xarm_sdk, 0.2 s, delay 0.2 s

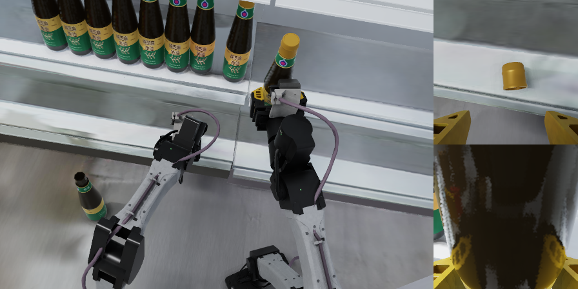R 282 -315 506, 91 -40 0, -40 -91 10, 61. L 407 -133 207, 64 -21 -74, -37 -93 -6, 60. Camera -130 81 1108, 46 -30 -84, -41 -91 10
right.set_servo_cartesian([282.3, -315.1, 505.8, 92.9, -84.5, 63.2])
right.set_gripper_position(555)
left.set_servo_cartesian([406.6, -133.1, 207.0, -175.3, -42.0, -24.8])
left.set_gripper_position(546)

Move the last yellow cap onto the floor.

right.set_servo_cartesian([333.6, -340.2, 505.8, 88.7, -87.2, 70.1])
right.set_gripper_position(187)
left.set_servo_cartesian([410.9, -143.4, 193.9, -178.4, -43.8, -16.2])
left.set_gripper_position(545)
